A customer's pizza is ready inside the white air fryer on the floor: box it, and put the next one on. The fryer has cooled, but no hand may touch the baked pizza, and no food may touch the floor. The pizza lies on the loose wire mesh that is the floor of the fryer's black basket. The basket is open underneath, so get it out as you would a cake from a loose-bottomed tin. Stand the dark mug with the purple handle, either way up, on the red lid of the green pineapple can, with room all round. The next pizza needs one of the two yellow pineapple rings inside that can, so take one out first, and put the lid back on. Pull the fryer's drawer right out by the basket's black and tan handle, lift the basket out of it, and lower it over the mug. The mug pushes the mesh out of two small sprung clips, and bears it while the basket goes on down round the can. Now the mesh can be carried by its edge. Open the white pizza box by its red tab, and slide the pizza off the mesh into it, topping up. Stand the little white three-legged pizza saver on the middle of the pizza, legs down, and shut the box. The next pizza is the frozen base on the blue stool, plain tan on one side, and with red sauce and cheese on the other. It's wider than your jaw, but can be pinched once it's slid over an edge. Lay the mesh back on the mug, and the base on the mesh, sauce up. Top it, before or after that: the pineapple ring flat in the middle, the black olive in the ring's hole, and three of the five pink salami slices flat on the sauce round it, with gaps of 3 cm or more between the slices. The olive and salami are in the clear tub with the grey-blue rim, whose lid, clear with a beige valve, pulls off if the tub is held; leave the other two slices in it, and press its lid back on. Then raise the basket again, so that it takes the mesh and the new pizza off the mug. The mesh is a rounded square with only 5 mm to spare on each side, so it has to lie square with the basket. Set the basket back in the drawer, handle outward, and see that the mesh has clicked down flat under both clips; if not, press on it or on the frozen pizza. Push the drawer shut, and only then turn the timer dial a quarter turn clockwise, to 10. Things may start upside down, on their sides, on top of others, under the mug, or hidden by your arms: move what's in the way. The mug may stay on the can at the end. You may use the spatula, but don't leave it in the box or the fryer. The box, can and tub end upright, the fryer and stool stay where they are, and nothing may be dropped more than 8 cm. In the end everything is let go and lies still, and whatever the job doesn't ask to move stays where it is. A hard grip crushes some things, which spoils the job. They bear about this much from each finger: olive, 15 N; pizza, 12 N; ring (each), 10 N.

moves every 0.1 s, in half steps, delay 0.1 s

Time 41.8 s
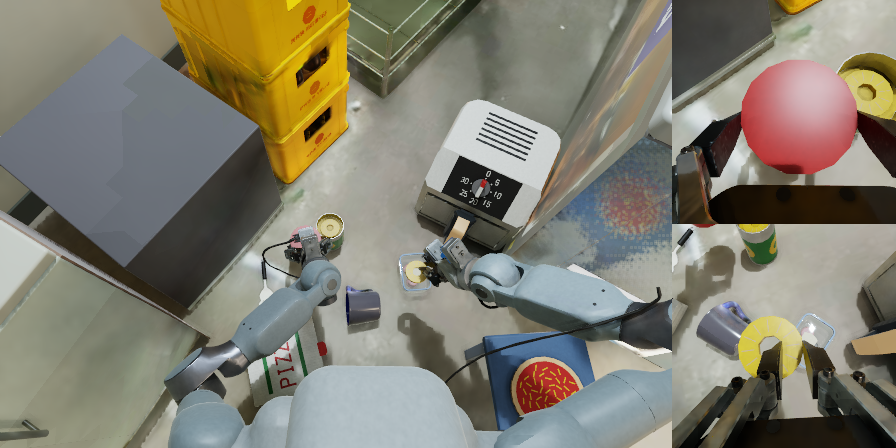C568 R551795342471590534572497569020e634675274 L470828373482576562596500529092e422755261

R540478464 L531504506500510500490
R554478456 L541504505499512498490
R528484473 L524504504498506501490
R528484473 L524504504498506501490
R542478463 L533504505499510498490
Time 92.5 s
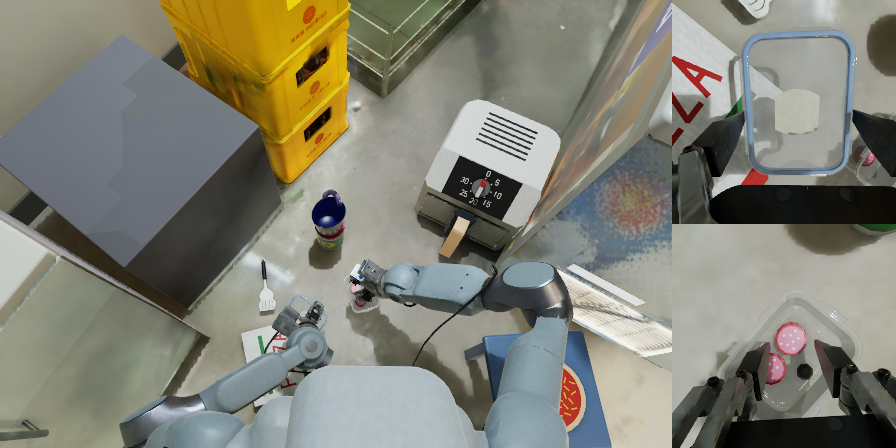C568 R509852342470593519547497588043e592718302 L471842317492591541555469578091e404750237

R499528502
R496526501
R498514499
R501506496
R501502496498500501495
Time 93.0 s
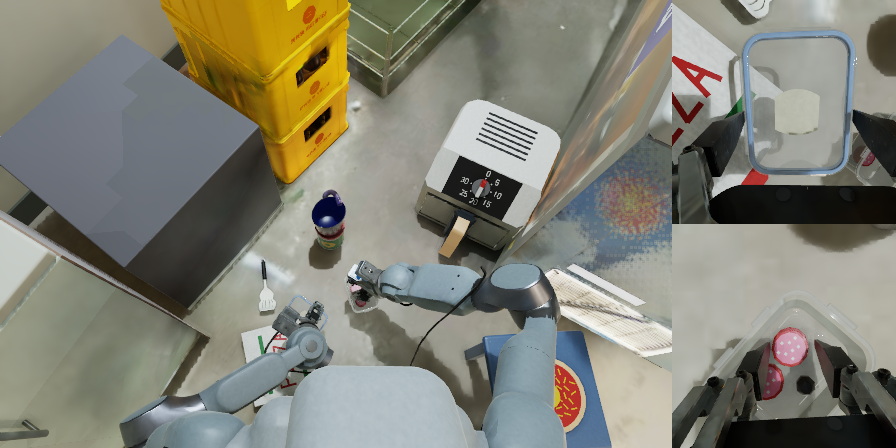C568 R508857343470594519547497588043e588721303 L471842317492591541555469578091e404750237

R501502496498500501495
R501502498500500500494
R499502498500500500494
R499502498500500500494
R500500500500500500494
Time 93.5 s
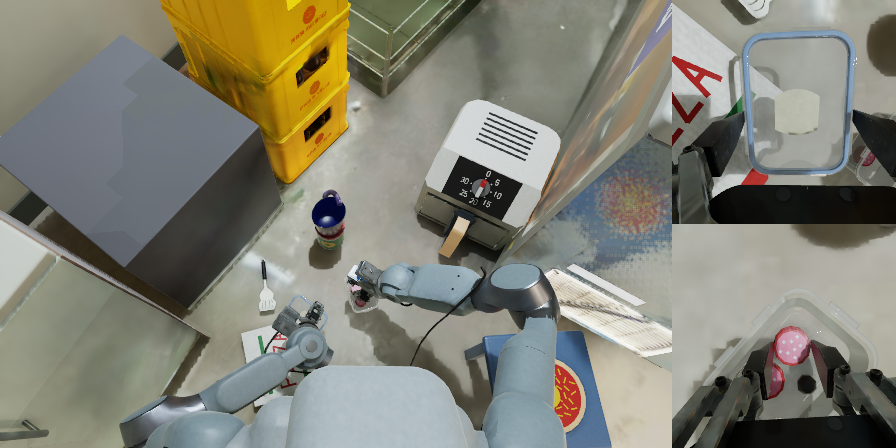C568 R508857343470594519547497588035e588721302 L471842317492591541555469578091e404750237

R500500500500500500494
R500500500500500500495
R500500500500500500495
R500500500500500500507
hold
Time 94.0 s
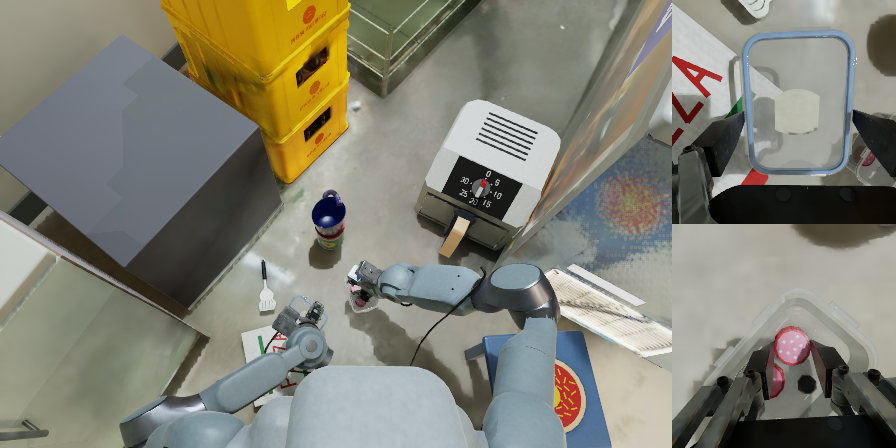C568 R508857343470594519547497588034e588721302 L471842317492591541555469578091e404750237

R500488500
R500474500
R499454502
R497442503
R495432504
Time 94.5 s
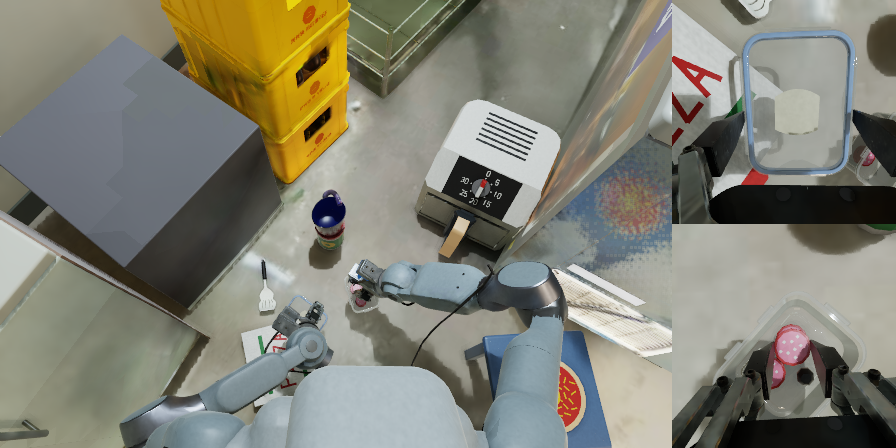C568 R509852342471594519547497588034e591718303 L471842317492591541555469578091e404750237

R494428502
R492454502
R494482500
hold
hold
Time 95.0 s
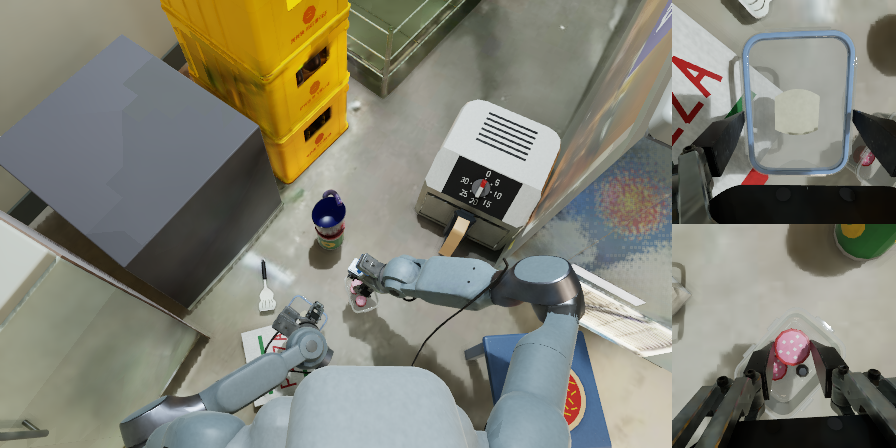C568 R508841342470594519547497588034e597711303 L471842317492591541555469578091e404750237

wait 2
R534472486500506500500
R567446471500510500500
R578432461500512500500
R566428454499510502500
R566430452499510502500
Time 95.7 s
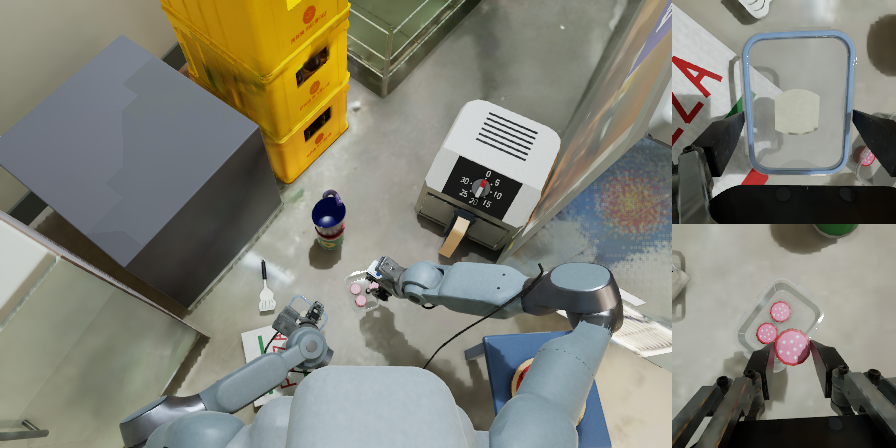C568 R522831337472594521554497584034e610703297 L471842317492591541555469578091e404750237

R570430455501512502500
R570430455501510502500e569436441
R569430456498510501500e563434436
R570430460500510500500
R571432457501512502500
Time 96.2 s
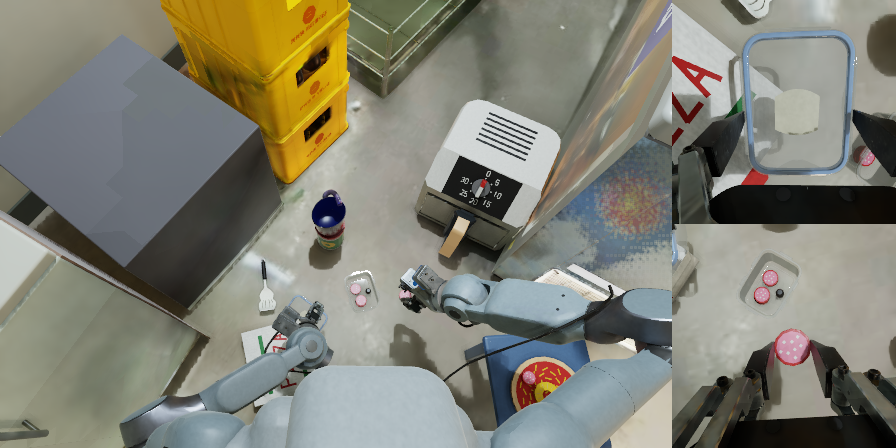C568 R543814327475594524563497578034e629689279 L471842317492591541555469578091e404750237

R570434455501512502500
R571432457501512502500
R569436456501512502500
R568440454500512500500
R558454455498510501500
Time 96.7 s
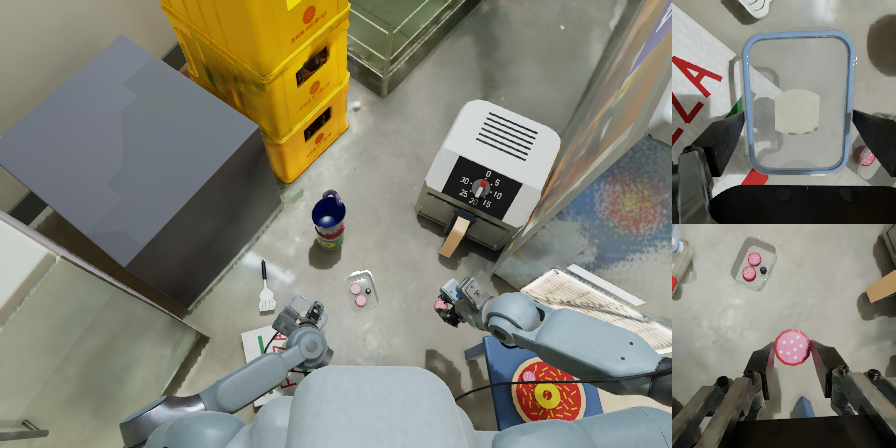C568 R563797316478594527571497570034e642678250 L471842317492591541555469578091e404750237

R547462460501508502500
R542470465501508502500
R544474463501508502500
R547474460500508500500
R542478459500508500500
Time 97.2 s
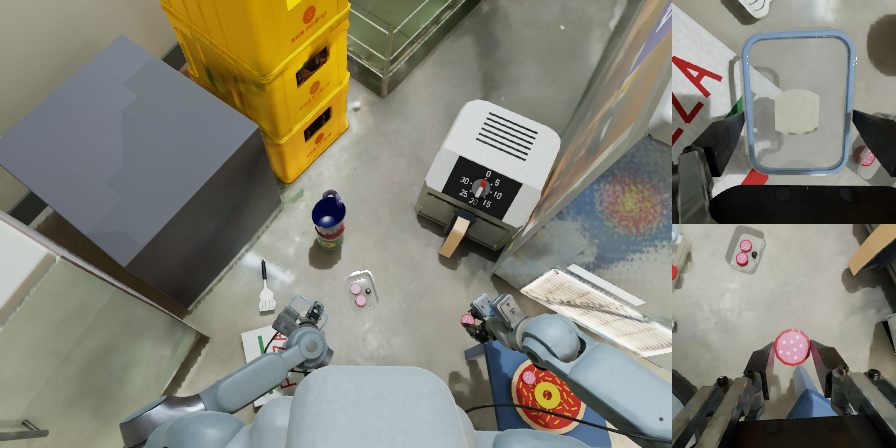C568 R577789305479594528577497564034e643674221 L471842317492591541555469578091e404750237

R540484458501508502500
R542486451501508502500
R543488453500508500500e474452439
R540492449500508500500e474442453
R544496442498508499500
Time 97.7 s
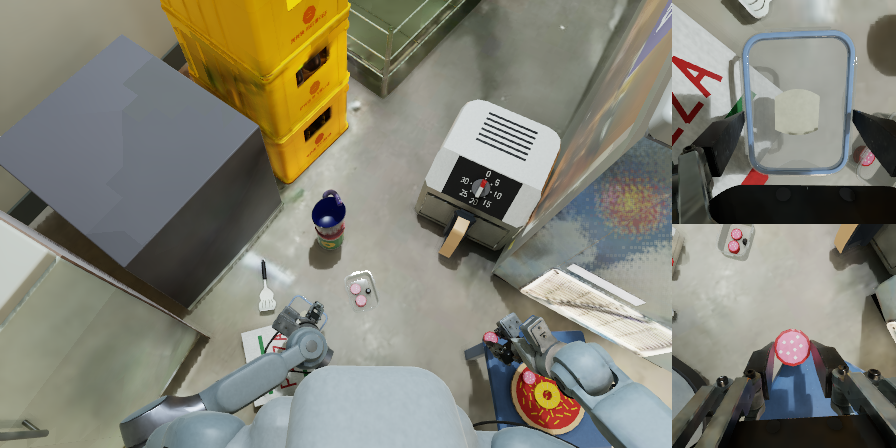C568 R588785294481593531581497558034e636668200 L471842317492591541555469578091e404750237

R542498442498508501500
R539500445500508500500
R541504439500508500500e469442471
R542506436498508501500e469438480
R530506458498506499500
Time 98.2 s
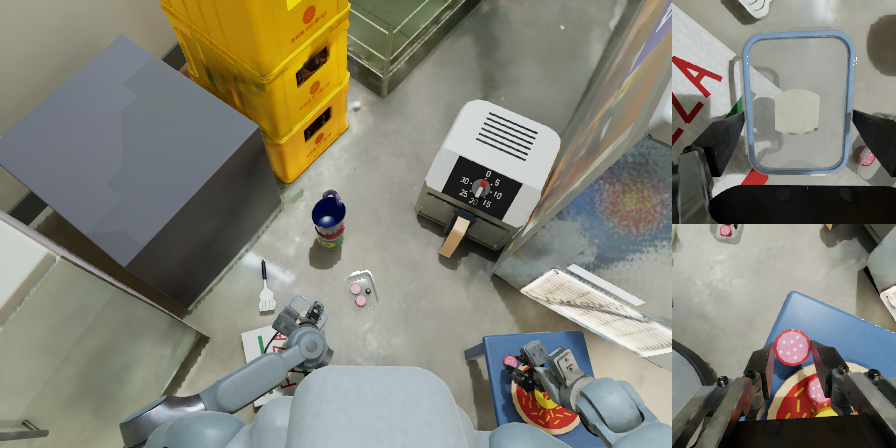C568 R599785279483593532585497553034e628656188 L471842317492591541555469578091e404750237

R528504461498506499500
R533504447500506500500
R544508434498508501500
R527508457
R528506461498506499500e487476497
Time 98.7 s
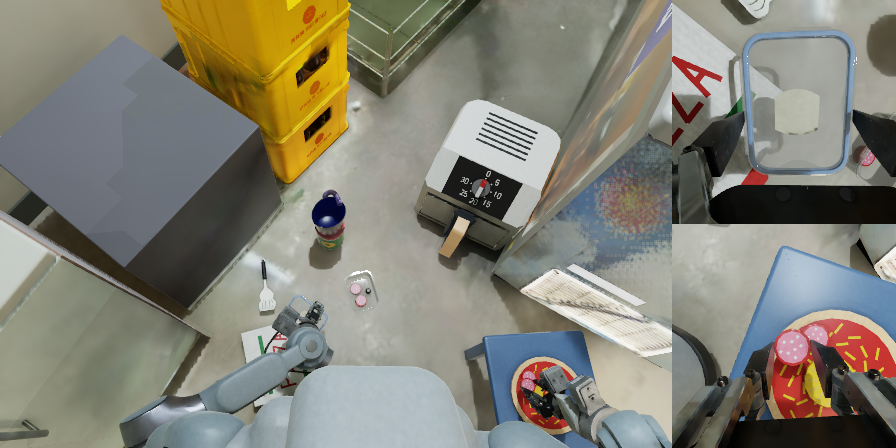C568 R607786267485593532588498548034e621648183 L471842317492591541555469578091e404750237

R533504449500506500500e480468495
R545508431498508499500
R529508456
R525516462498504501500
R529524454501506502500
